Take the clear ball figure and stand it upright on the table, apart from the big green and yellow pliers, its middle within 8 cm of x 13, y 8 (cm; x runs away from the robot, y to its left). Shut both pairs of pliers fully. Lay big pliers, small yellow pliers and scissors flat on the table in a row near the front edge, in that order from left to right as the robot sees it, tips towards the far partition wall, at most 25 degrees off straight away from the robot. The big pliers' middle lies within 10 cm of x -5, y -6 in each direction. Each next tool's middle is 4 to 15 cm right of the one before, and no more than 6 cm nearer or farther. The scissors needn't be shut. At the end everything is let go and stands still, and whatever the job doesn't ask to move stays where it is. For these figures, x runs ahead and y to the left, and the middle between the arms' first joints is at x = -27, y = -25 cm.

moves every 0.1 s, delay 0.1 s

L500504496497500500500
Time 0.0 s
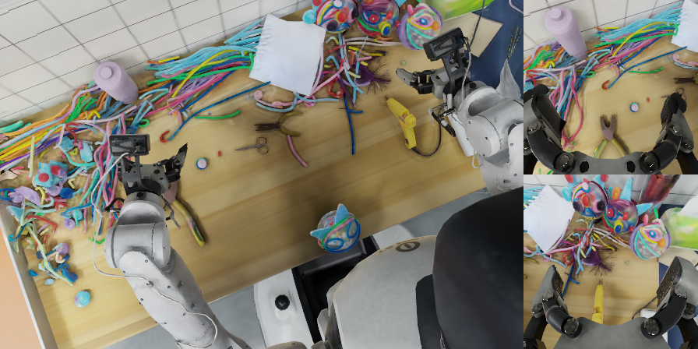C584 R582747338465556575590497544121e636744227 L441746290495558581600502505120e481737177

L500508493495499500500
L500524479485499499500
L501540465475498498500
L501547457470497498500
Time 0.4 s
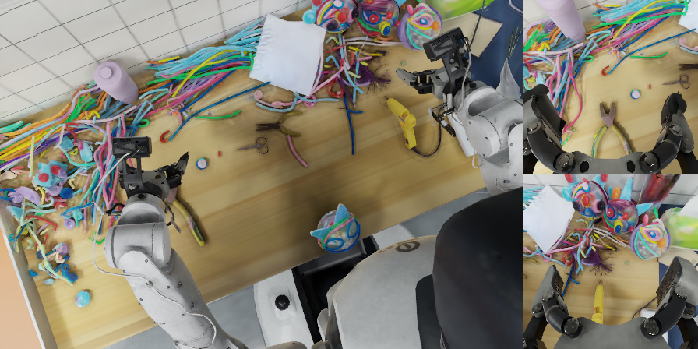C584 R582747338465556575590497544120e636744227 L441753284494571570600501507120e479736176

L501551454467498497500e467483490
L500552454466498497500e449472488
L499554451465498497500
L500551456470498497500
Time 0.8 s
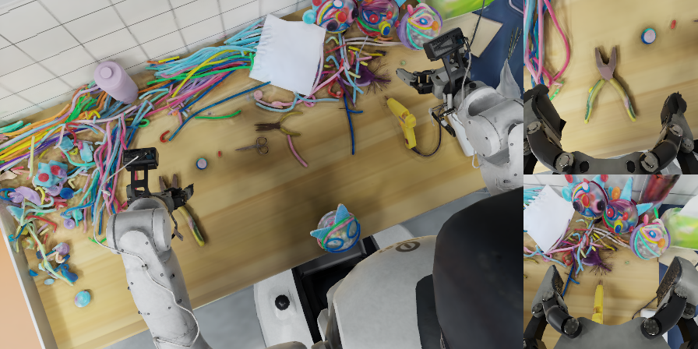C584 R582747338465556575590497544120e636744227 L441770268495593536599501511120e467730173

L496546461473498498500
L499535477484499499500e474478512
L496526490493500501500
L499516496
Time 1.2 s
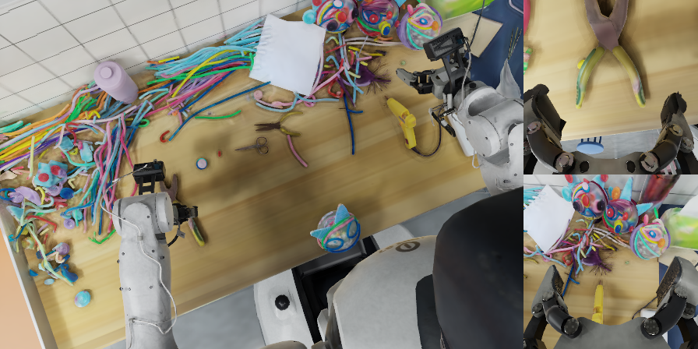C584 R582747338465556575590497544120e636744227 L441790253498600501599501513120e450717175

L500509499e491491503
L500503501e491490502
L497501499
hold
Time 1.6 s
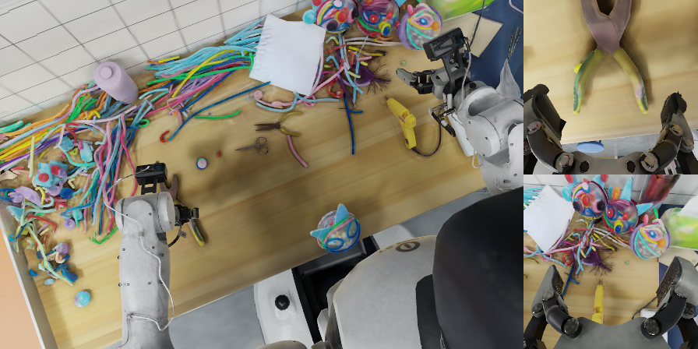C584 R582747338465556575590497544120e636744227 L442793253499600500599501513120e448715176

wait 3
L499501500
L499503499
L500508499e493492503
L501514499e492491504
L498515498
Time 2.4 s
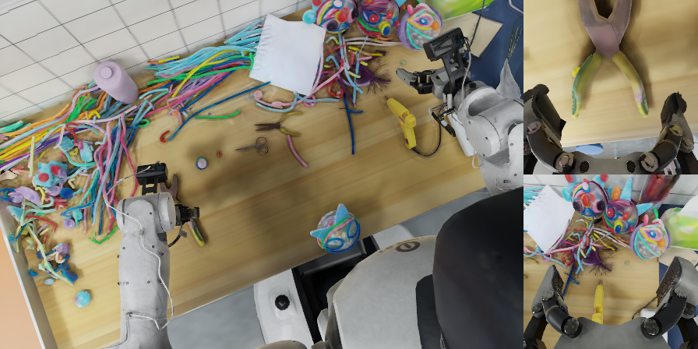C584 R582747338465556575590497544120e636744227 L442795253499600500599501514120e448714177

L500516498
L501511500
L502506500e495495504
L500502501500501499460e492491504
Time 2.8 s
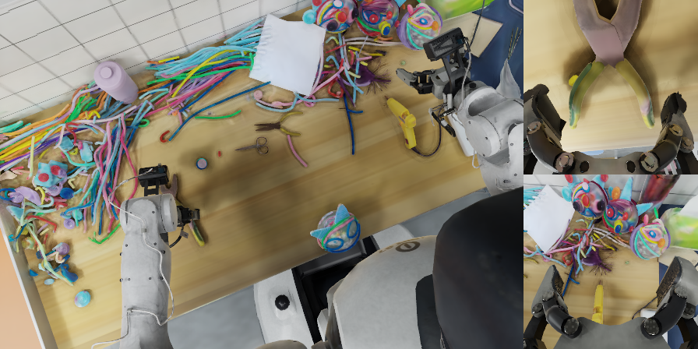C584 R582747338465556575590497544120e636744227 L441801252499600500599501514120e447714178

L498500499499501500460
L499500500500500500460
L501501499500500500460
L503501498500500499460
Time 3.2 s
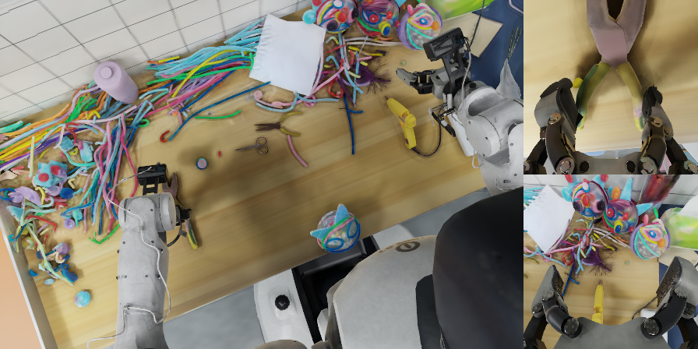C584 R582747338465556575590497544120e636744227 L440800253498600500599502513071e445712179

L504501497499500499460
L503501496499500499460
L503501497499500499460
L503502497499500499460
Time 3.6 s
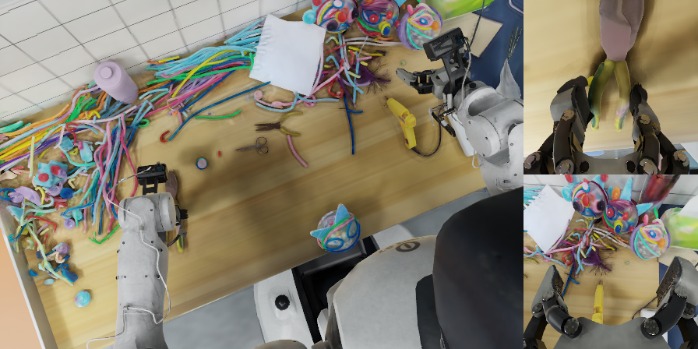C584 R582747338465556575590497544120e636744227 L440800253498600500599502513047e445712179

L503502497499500499460
L503501497
L502501498
L502501498
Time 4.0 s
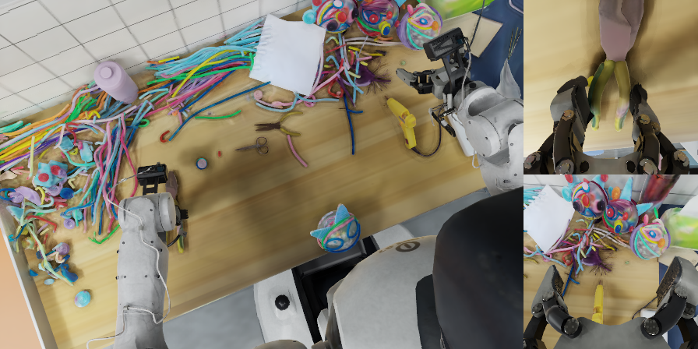C584 R582747338465556575590497544120e636744227 L441800253499600499599501513047e445712179

L501501499
L501501499
L501501499
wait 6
L501497499
L501492499
L509482500
L514473503502498501490
L536479505502497501490e493489498
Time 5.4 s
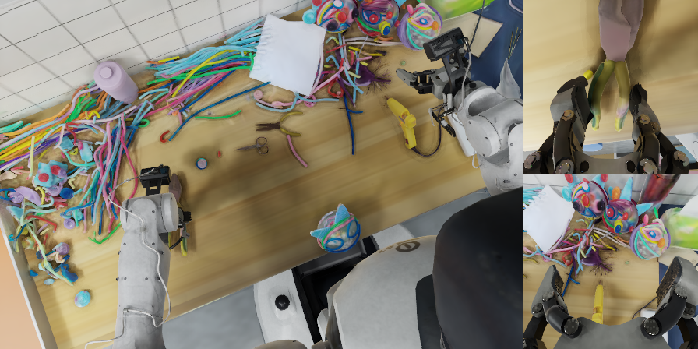C584 R582747338465556575590497544120e636744227 L444796251500600498599500514047e444711178

L552488503501495501490e497497503
L565493503501496501490
L567494504502496501490
L571494505502496499490
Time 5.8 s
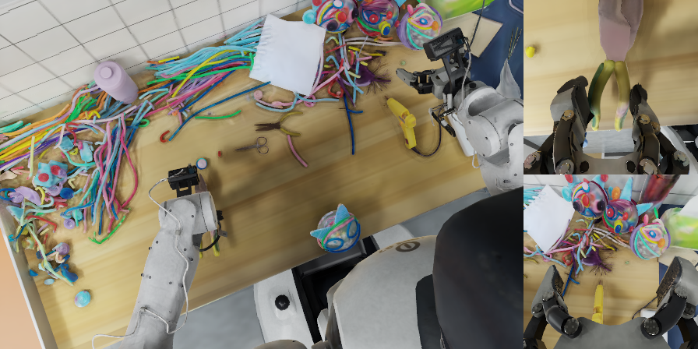C584 R582747338465556575590497544120e636744227 L466793250498600497597502523047e445711179

L570494505502495499490e510516520
L559499506502496500490e509514522
L547504505502498500490
L526512505
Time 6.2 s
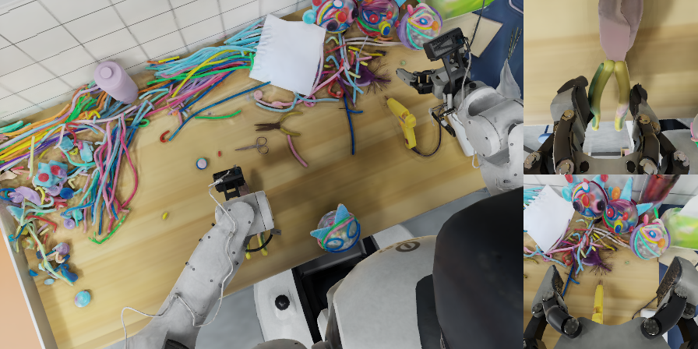C584 R582747338465556575590497544120e636744227 L491793250499600498595502530047e450718185

L511516504
L499514503
L499508503
L498502504e497498504
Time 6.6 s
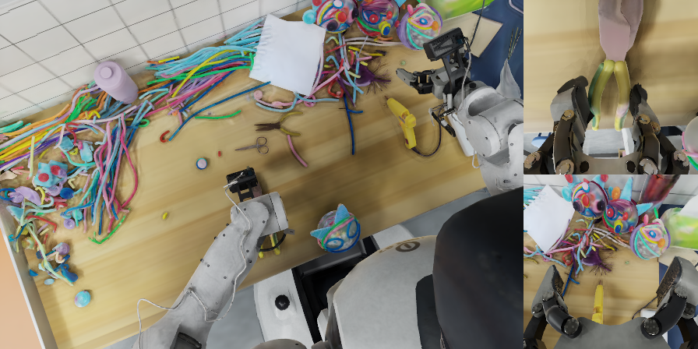C584 R582747338465556575590497544120e636744227 L497798250500600498595501530047e454722187

L498499504e496497504
L495498505
L495498506
L496498505
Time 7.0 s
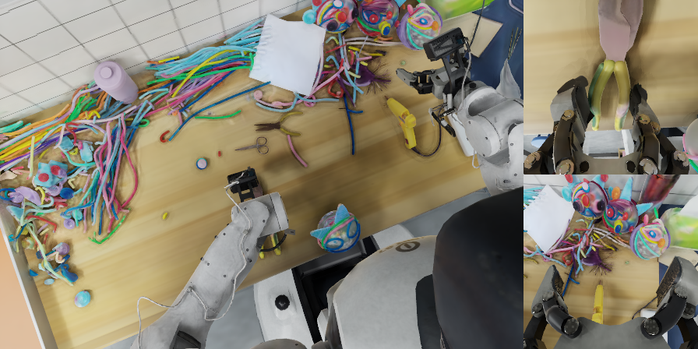C584 R582747338465556575590497544120e636744227 L497799250500600498595500530047e453722187

L496498505
L497498504
L498498503
L498499502
